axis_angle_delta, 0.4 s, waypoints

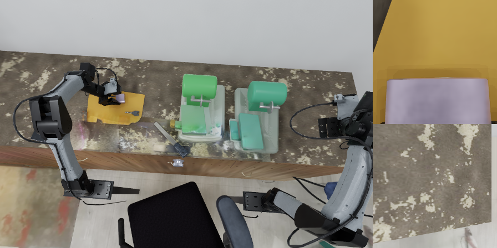R 268 -554 313, 40 -44 -80, 0 -88 48, 98. L 451 349 27, 10 -56 -83, -98 -19 1, 54. Camera 5 -41 950, 34 2 -94, 7 -100 0

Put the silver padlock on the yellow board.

right position: 0.0 0.0 0.0; gripper: 9.8
left position: -0.6 -0.1 -0.1; rotation: -1.00 -0.01 0.00 3.0; gripper: 1.3
